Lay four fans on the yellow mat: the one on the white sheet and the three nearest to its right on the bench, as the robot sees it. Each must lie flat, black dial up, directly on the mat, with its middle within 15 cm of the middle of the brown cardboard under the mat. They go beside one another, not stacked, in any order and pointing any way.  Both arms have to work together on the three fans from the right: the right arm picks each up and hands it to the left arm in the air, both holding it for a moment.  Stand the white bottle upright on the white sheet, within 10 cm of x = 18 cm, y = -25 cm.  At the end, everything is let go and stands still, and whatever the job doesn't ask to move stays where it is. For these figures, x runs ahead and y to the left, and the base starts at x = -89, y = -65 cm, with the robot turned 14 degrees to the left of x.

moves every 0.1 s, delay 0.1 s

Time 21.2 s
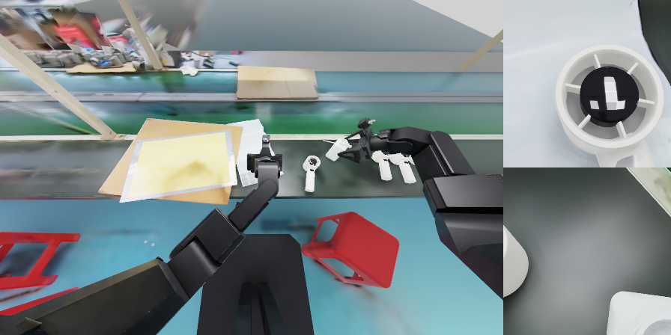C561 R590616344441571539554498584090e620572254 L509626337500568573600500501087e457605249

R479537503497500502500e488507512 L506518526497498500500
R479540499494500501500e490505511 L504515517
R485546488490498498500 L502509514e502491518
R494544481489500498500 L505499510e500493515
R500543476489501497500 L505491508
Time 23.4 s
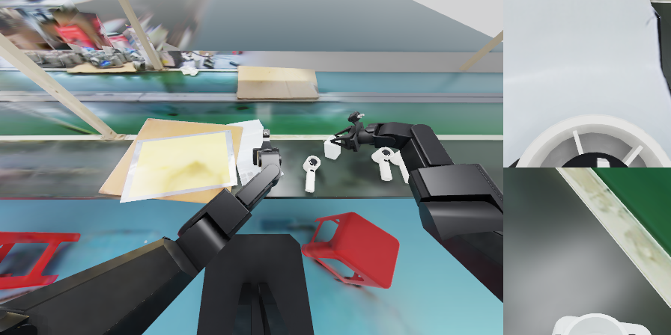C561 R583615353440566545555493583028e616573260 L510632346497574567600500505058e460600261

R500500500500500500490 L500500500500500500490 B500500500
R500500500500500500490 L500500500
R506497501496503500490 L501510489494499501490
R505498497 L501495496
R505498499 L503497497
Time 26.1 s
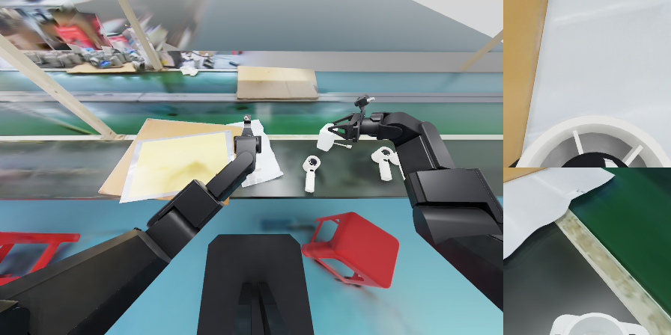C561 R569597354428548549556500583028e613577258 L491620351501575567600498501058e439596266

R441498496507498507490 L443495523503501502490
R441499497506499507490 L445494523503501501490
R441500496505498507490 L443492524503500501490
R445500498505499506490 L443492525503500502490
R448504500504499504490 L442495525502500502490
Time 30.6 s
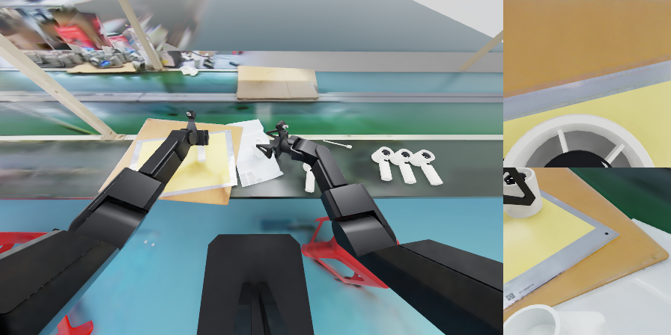C561 R507615353419528552554500584083e577598259 L435631370506571570600500493071e407585264

R507496497 L500497500
R512491493 L500495500
R526480485 L500489499
R534470477 L500484499
R537464477503505500500 L498477498
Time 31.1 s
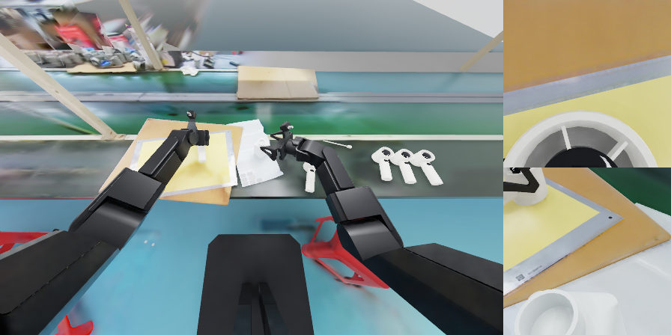C561 R513615348419532550553503584083e581599255 L436630369506572569600499492071e407585263

R534462479502509500500 L497473498
R526468478500515500500 L495468497502502501500
R524477478497520499500 L490466498502503501500
R520480478496523499483 L489465498502504501500
R514479479496524500483 L491466499502505500500
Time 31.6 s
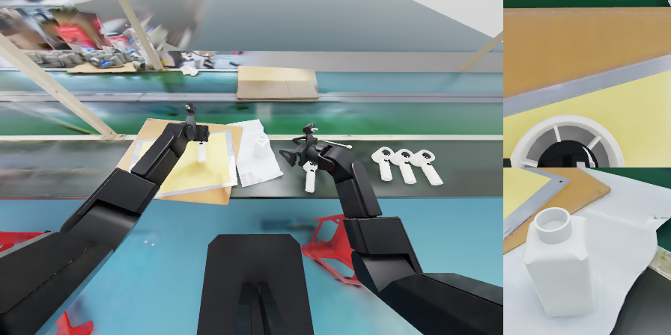C561 R532609339437543565574506567080e585602236 L438620366509573568599500488071e404583262

R514480480496525499490 L493465500503508500500
R517481480495526498500 L491465500503509500500
R518482481495526498500 L489466501503510500521
R518481481496526499500 L489464503504511500521
R520483481495526498500 L489463504504512501512
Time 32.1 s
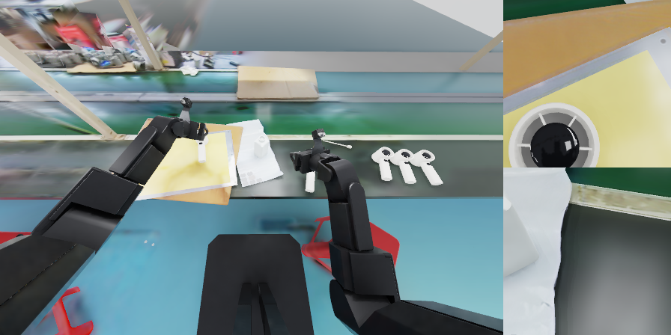C561 R542609330475560576596507526065e568607221 L439612362522573564595497470085e397578260

R520485480494526498500e469501490 L489464504503513501500
R520488481495525498500e478500494 L489467504503511501500e486482504
R518492481495522497500 L488470504503510501500e488483504
R517508480497516500500 L489476503502507500500
R515521481500510502500e507496476 L484478506502505501500
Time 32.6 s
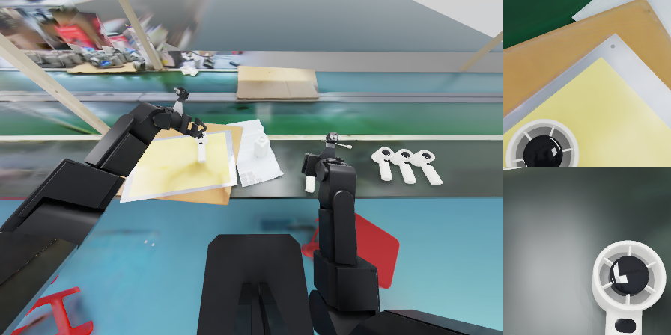C561 R555609321512571570599499483065e557608216 L441602360538572558585498448091e391572261

R519526480499506500500e523495475 L486482506502503501500
R515522487 L486486507
R503507495 L489489506
R499500497 L490489506
R499494499 L490489506
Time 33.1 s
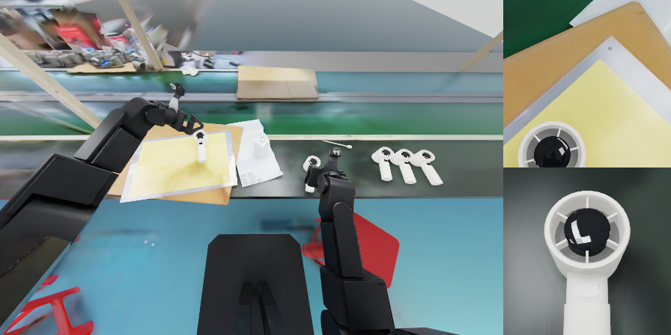C561 R561619315517572567597498477065e561607209 L439599360541572557582498443091e389569261

R499494500 L490489506
R500494500 L490489506
R500494500 L492491505
R499494500 L495496502
R499497499 L498498501
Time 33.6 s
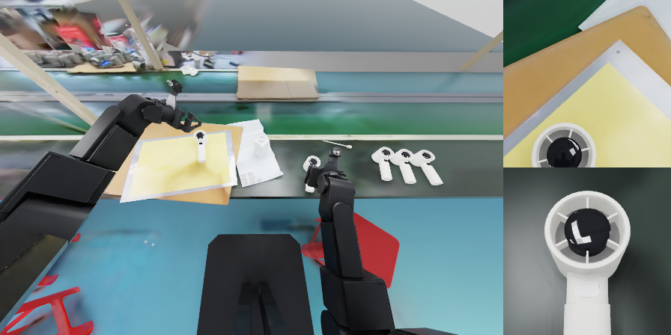C561 R561619315517572567597499477065e561607208 L437597361540571558583499444091e388568262

R499497500 L498499501
R500497500 L498499501
R500497500
R500498500
hold
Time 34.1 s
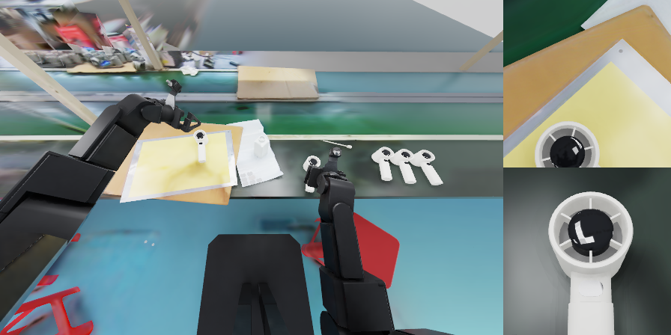C561 R560618315517571568597500477065e560607208 L437597362539571558583499444091e388568262

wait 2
R500504497
R499509495
R496522489
R493531485e509495482
R493540487497499501500e513495486
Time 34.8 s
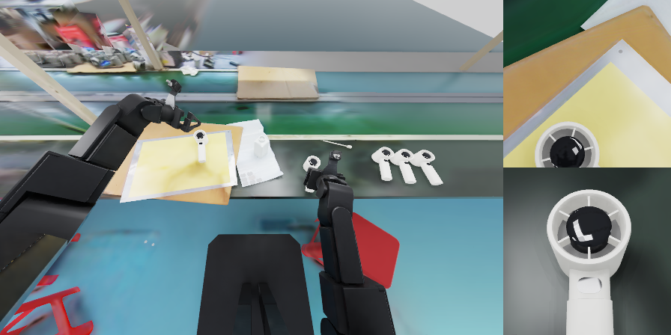C561 R560621313518569570597501474065e560606205 L437597362539571558583499444091e388568262

R493541493496496499500
R500531498497498498500
R499524499497499499500
R499514499
R500508499e509499502
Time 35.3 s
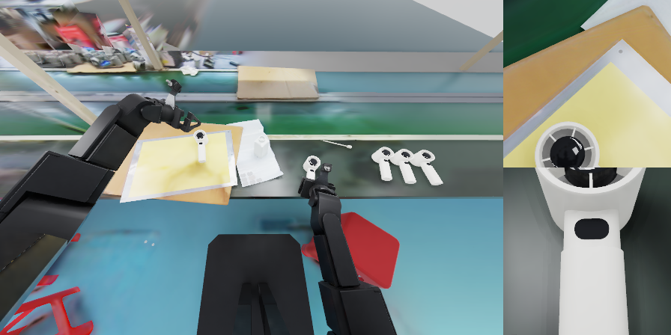C561 R559633311517570569597501475065e562605202 L437597362539571558583499444091e388568262

R500503500e509499502
R499502501
R499502501
R499502501
R500501501500499499460
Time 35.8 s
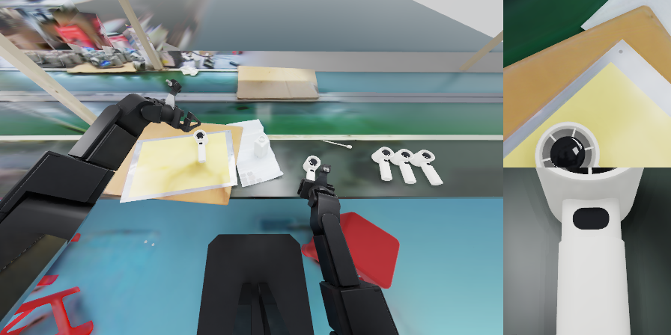C561 R559635311517571568597501475065e563605202 L437597362539571558583499444091e388568262

R501500501500499500460
R500500501500499500460
R500500501500500500468
R500500500500500500469
R500500500500500500469
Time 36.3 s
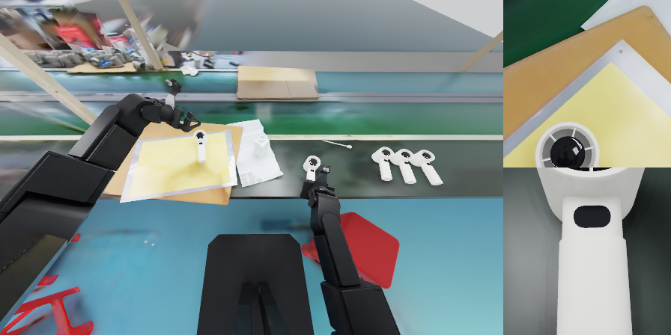C561 R559635311517571568597500476032e564605202 L437596362539571558583499444091e388568262

R500500500500500500469
R499493500 L502499498500502500500
R498487500 L503499497
R496468502 L505498495500504500500
R494452504501499500490 L509497492500506500500
R491442510505495500490e512501515 L513496489500509501500
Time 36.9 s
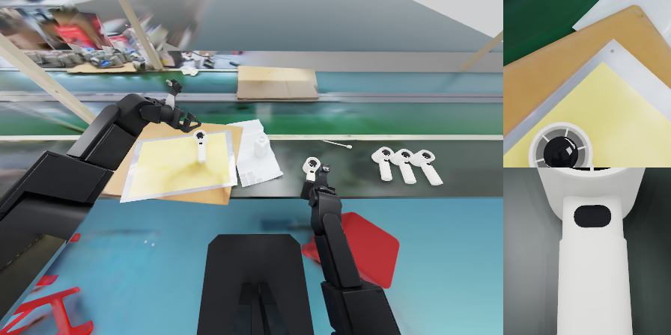C561 R558633308516576563597499477032e565605203 L438596360542571556581499441091e388568262

R489439516508491500490e518501520 L518494486500511500500
R487452515507484499490 L523492483501513500500
R483463513505480501490 L525493480501515501500
R481473513504476500490 L525493479501515501500
R481476515505475500490 L524492479501515501500
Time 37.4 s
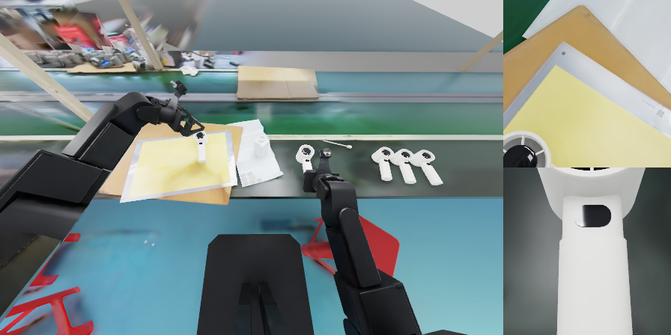C561 R550617312498575566600501502032e575604210 L445593354552571547568499427091e386566262

R480479514505474499490 L525493478500515501500
R479481514504474499490 L525493479500515501500
R480484514503474500490 L525493479501515500500
R481485514503474500490 L525494479501515500500
R482487514502474499490 L525495478500515500500
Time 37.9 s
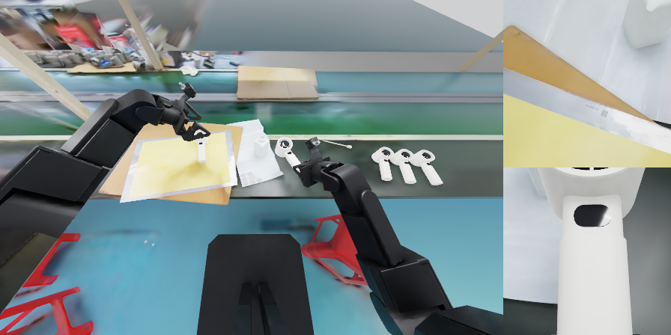C561 R537610317464572560587503549032e592599224 L455590344562571533548499412091e386564263

R481487514502474499490 L526494479500515500500
R481487515502474499490 L527493479501516500500
R480488514502474500490 L528493478501516500500
R481489515502475500490 L528494478501515500500
R480490514501475500490 L530494477501516500500
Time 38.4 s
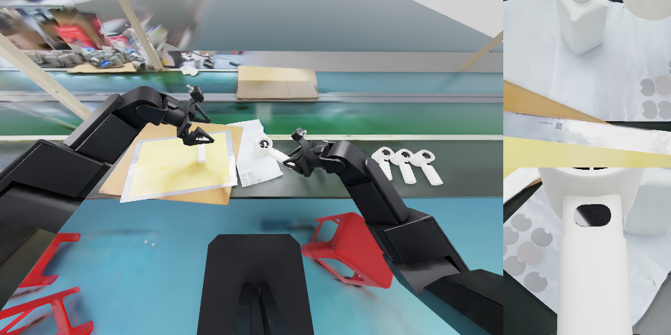C561 R526605320440571536553502585032e602591245 L463587336568571518527499404091e387562267

R480490514501475500490 L531494478500516499500
R480489515501474500490 L529494480500514499500
R482491515501477500490 L524496484500511499500
R483492515501480499490 L521496485500510499500
R484493509500486501490 L517497488501508500500
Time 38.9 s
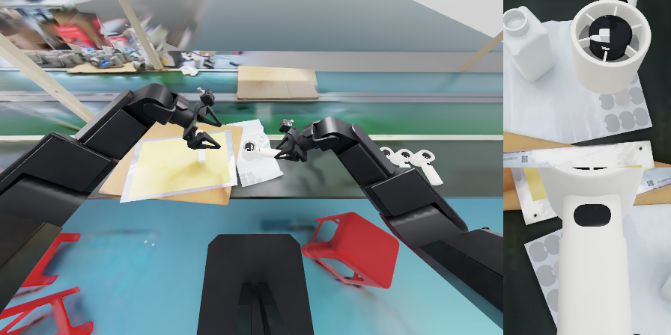C561 R517602324430571507511501599032e602582267 L472585328570571505508499400091e389561271

R485492507500490501490 L514498491501506500500
R491493503500495502490 L512499492500504499500
R494494504 L511499494500503499500
R494493502 L511499495
R494493501 L510500494
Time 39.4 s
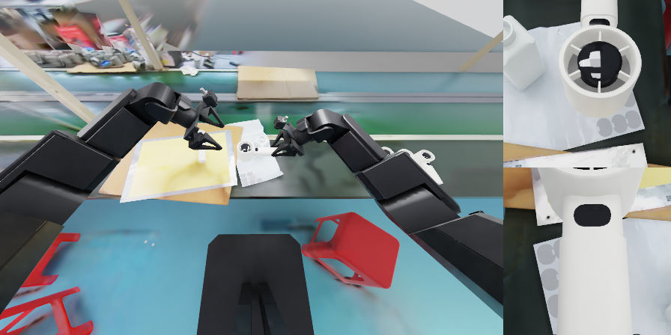C561 R515602326430572498499502600032e600578275 L473585327570571502504499400091e389560272

R494492501 L510499494
R494492501 L508500496
R495494501 L504500498
R497495501 L502500499
R499496501
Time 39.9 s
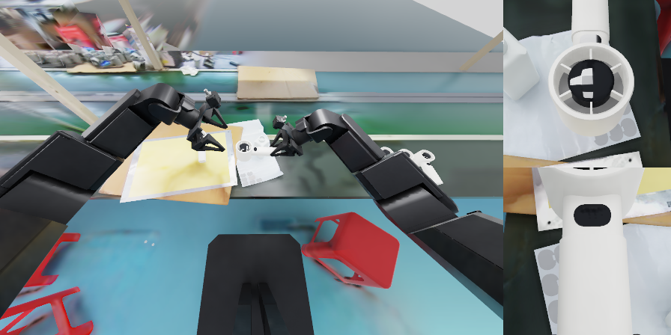C561 R513602326430571498499502600032e599578275 L476584326571571501502499400091e391561273

R500498501
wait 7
L504504500
L509509500
L521521500
L528531500
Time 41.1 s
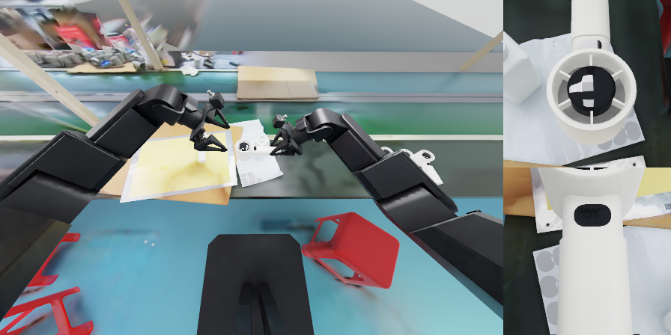C561 R513601327430571498499501600032e599578275 L479585326570571502501502400091e393563274

L532537498497498499500
L529538499496497500500
L520527499496498500500
L512520499497498500500
L501514500498498501500
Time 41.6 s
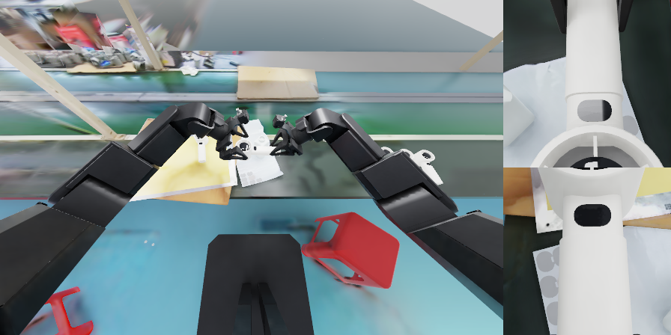C561 R513601327429571498499501600032e599578275 L493597327571571502501503400091e403572276

L498511498496499500500
L497508499497499500500
L497508500497498500500
L497507499
L497507499
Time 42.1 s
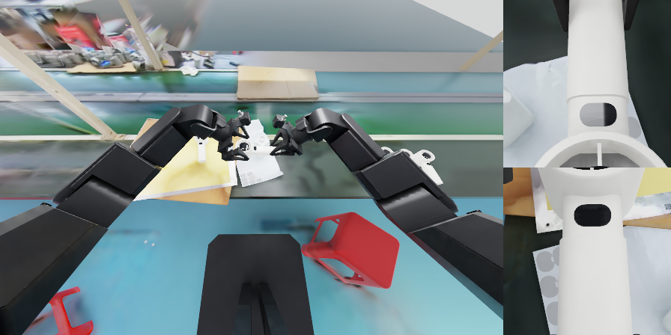C561 R513601327429571498499501600032e599578275 L494598327570571502501502400091e404573276

L498506499498499500460
L498504500499499500460
L499502500500500500460
L499501500500500500460
L499501500500500500460
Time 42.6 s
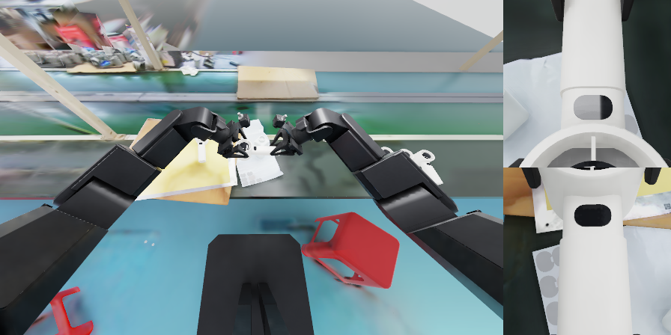C561 R513601327429571498499502600032e599578275 L493600326570571501502500400058e404574276

L499501500500500500460
hold
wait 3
R500499500500500500535
R500499500500500500535
R500499500500500500532
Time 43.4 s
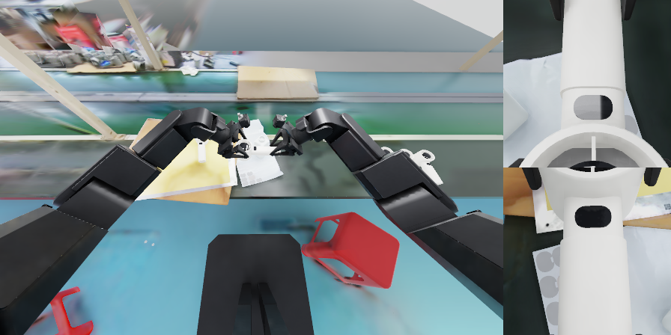C561 R513601327429571498499501600044e599578275 L493601326570571501502500400058e404574276

R500500499500500500512 L501495501
L501494501
L501494501
L501496501
L501497500
R509499499 L493497500
R518497499 L486497500
R539494500500505500500 L471496502500496500490
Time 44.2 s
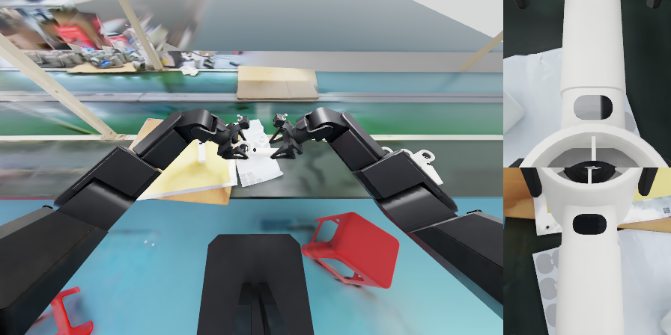C561 R514600326429570498498501600065e600578274 L493602326571571500501499400058e403574274

R558495502500509499500 L456497504500492501490
R567499500501517500500 L454498506500485501490
R565507497501524500500 L463501503499479500490
R563511492502526500500 L471500500500478499490
R562508493502526501500 L471498501501479500490
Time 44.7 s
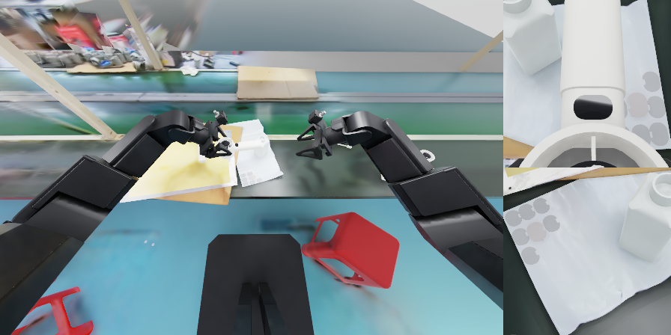C561 R539598329429568519525499597065e615575259 L476601329568571517525499403058e394572264

R563506495503527501500 L470497503501478500490
R563507495503527500500 L470497503501477500490
R562508493502527500500 L471497501501478500490
R562507494502527500500 L471497501501478501490
R563506495502527500500 L470496503501477501490
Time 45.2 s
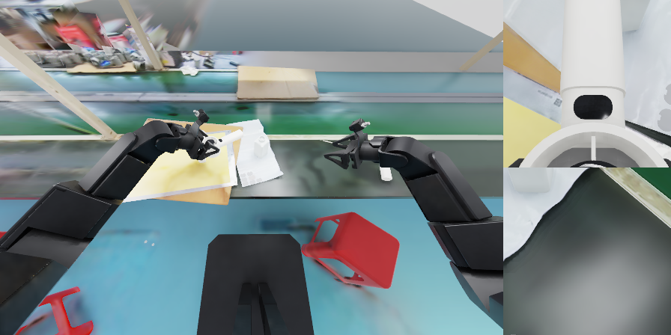C561 R569601329445563554568496574065e622577232 L461601332555571543563499422058e389576250

R563507495502527500500 L471497502501478500490
R561507495502527501500 L471500502501478500490
R559508494502527502500 L472502503501478500490
R558510494502527502500 L473505503500478500490e513517481
R560511495501527502500 L476507503500478499490e518520484
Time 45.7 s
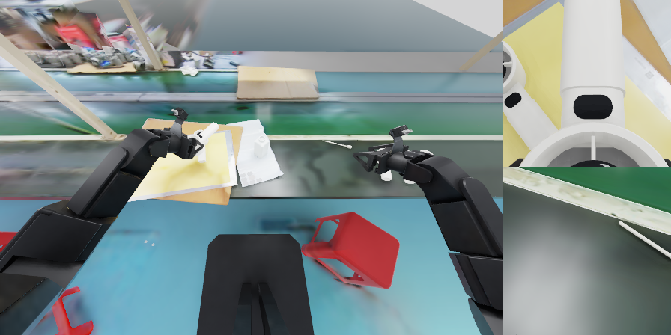C561 R600603328476559577594495533065e620579215 L444602335529572562589502455058e389580239

R561511495501527502500 L477512503501477497490
R563512494501528502500 L473515503501477499490
R561517493501526503500 L472518503500477499490
R559520494501524503500 L472520505499477498490
R552532495499517502500 L473521504498479499490
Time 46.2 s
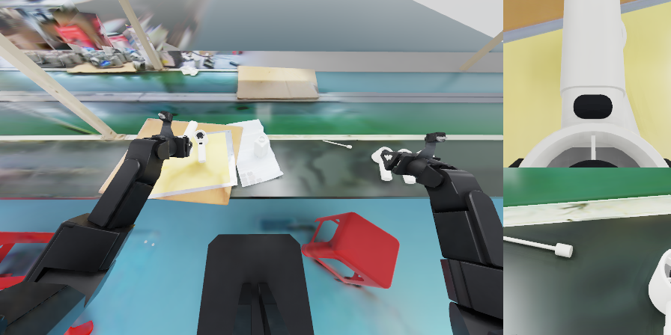C561 R629606327511554583599499488065e614584210 L430607338502570571600502495058e397588234

R543537499500510501500 L476520503498482499490
R531536497498506500500 L484515501498488499490
R521531496496503501500 L489511501499492499490
R509516499 L494506500499496500490
R505506501 L496504500
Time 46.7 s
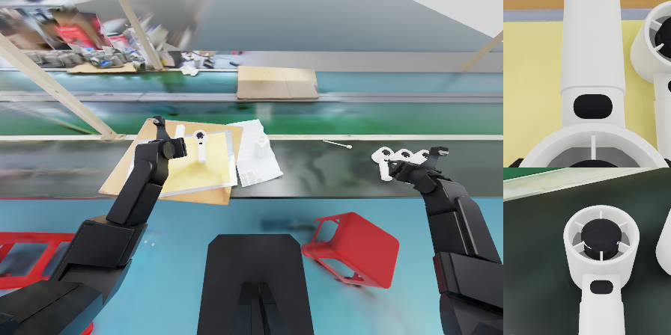C561 R644619326521554581597501474065e612586212 L421612339487571569599501517058e403593234

R501501501 L498502500
R501501502 L498502500
R501501502 L498502500
R501501502 L498502500
L499501500
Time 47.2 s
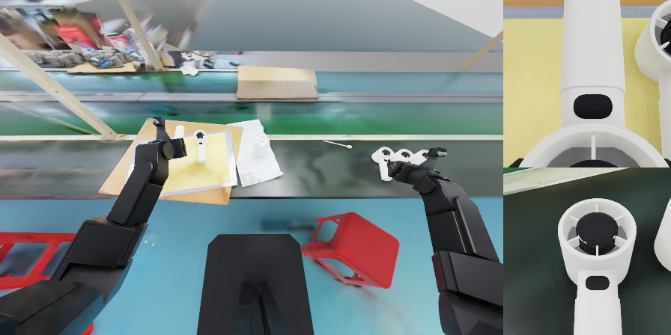C561 R644621326521555581597501474065e612586213 L421613339487571569598501518058e403593234

hold
hold
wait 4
R500503498497500500500 L500506500
R500506497495500501500 L500512500
R499514496490500502500 L500527499500499499490
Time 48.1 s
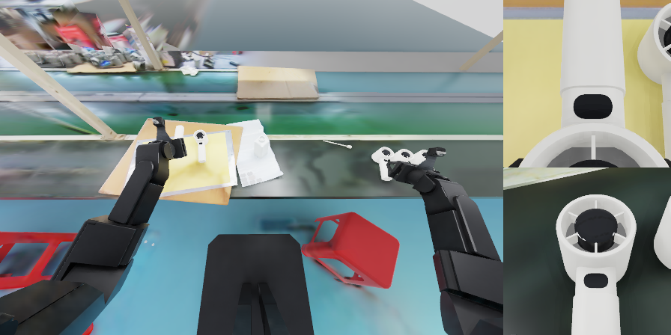C561 R644621326521557579597500475065e613585214 L420614340486571569598501519058e404593234

R499522495486500504500 L501540497
R500526499489500503500 L502547494497500499490
R502528501493500502500 L501544494497500499490
R501525500496500501500 L501530496
R501520499 L502521496497501499490
